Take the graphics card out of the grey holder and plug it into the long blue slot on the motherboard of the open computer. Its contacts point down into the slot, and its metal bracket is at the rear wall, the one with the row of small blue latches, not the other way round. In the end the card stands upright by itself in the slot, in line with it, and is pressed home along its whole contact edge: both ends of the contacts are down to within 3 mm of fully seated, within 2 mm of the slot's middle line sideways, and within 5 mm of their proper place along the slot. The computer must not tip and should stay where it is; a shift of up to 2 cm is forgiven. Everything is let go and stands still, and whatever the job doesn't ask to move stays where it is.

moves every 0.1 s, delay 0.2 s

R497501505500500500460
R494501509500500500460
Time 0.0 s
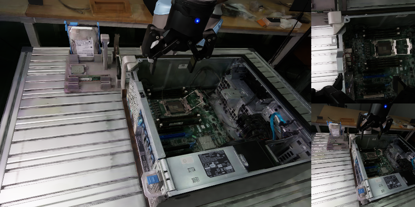C547 R522571341499600507598499520089

R486504523499500500460
R479505535
R468508552498500500463
R460510565498500500479
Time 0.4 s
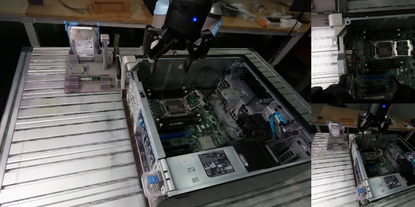C547 R521571343499600507598499520069

R454512576497500500491
R451513582497500500491
R449514587
R449515588497500500500
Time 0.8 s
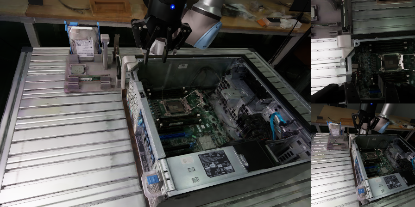C547 R511573357499600505598500520041

R449515588
R449515588497500499500
R454514580
R459513573
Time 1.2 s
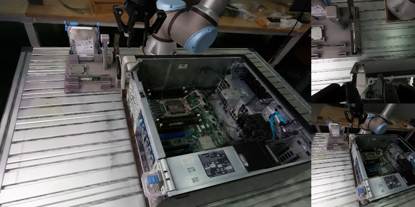C547 R498577378499600503598500520040

R469510557
R476508543498500500500
R485505527
R491503516
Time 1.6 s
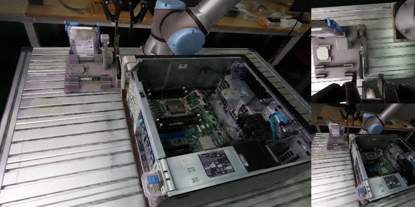C547 R488579396500600501598500520040

R496502508
R498501504
R500500502
hold
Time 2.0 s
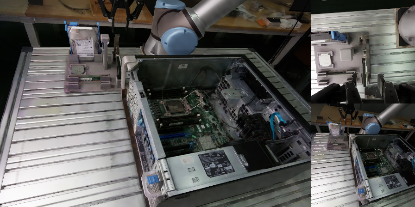C547 R485580401500600500598500520040

hold
hold
hold
hold
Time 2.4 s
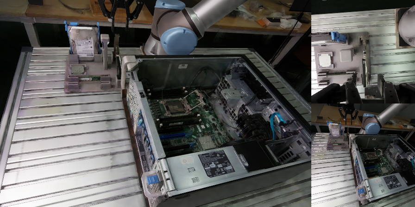C547 R485580401500600500598500520040

R500506499
R500513498500499500500
R499530496500497500500
R499546495500496500500
R499562495500496500500
R499575496500497500500
R500579497
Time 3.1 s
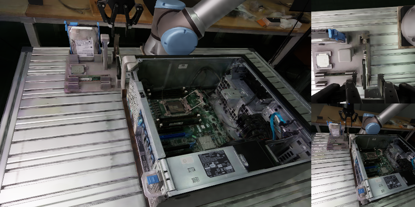C547 R485587401500600500598500522040

R501579498
R501566499
R501552500
R501534500
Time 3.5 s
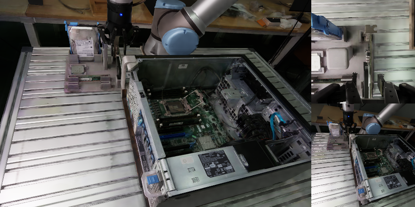C547 R485605400500600500597500524040

R501520500
R501511500
R500505500
R500503500
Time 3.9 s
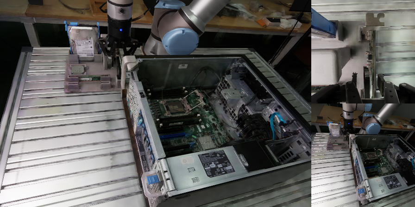C547 R485615400500600500597500524040

hold
hold
hold
hold
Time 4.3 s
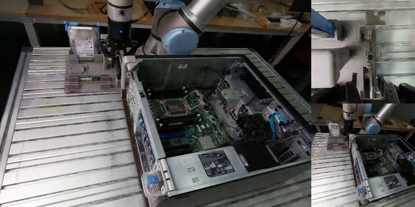C547 R485616400500600500597500524040

hold
R500499500500500500461
R500499500500500500461
R500499500500500500461
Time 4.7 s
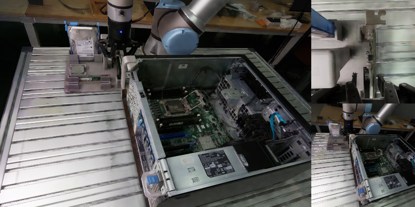C547 R485616400500600500597500524040

hold
R500499500500500500472
R499499500500500500485
R499493500500500500485
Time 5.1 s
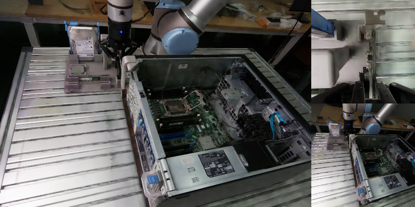C547 R485616400500600500597500524015

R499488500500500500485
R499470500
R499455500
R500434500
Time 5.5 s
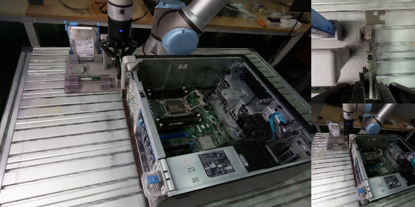C547 R485614400500600500597500524015

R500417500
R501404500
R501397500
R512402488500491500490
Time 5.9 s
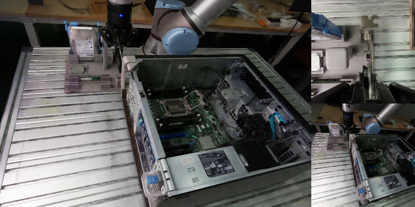C547 R484600400500600500597500524013

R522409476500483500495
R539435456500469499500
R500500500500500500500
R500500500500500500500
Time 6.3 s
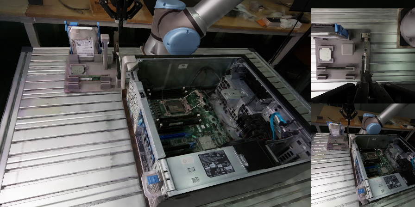C547 R487577397500600500595500530001

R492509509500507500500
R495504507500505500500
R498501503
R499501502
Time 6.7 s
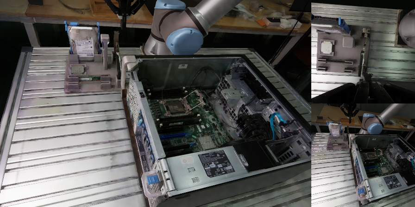C547 R488574395500600500594500534000

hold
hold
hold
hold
